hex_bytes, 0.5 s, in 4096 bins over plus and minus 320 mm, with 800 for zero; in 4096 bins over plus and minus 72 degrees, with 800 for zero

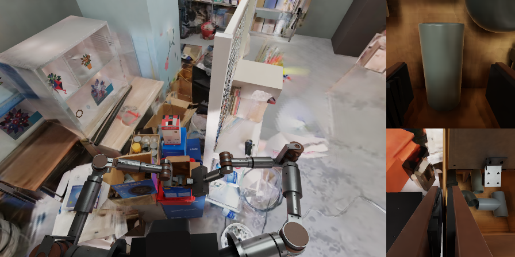R -38 1026 400, -71 71 0, -3 -3 100, 3. L -151 1171 472, -1 100 0, 6 0 -100, 50. Camera 1453, 0 78 62, 100 0 0

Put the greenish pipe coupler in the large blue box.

800800800800800800FFF800805857804800806FFF
